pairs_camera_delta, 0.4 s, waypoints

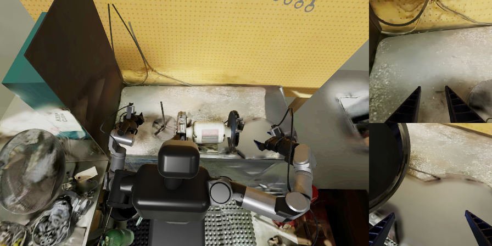R 457 81 1187, -41 -32 85, 86 -43 25, 103. L -296 -66 1289, 12 -55 83, 99 12 -7, 37. Camera 1256, 2 -46 -89

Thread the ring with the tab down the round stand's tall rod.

L: position x=+109 y=+87 z=+50 rotation rx=+7.3 ry=+14.0 rz=+23.9 grip=-1
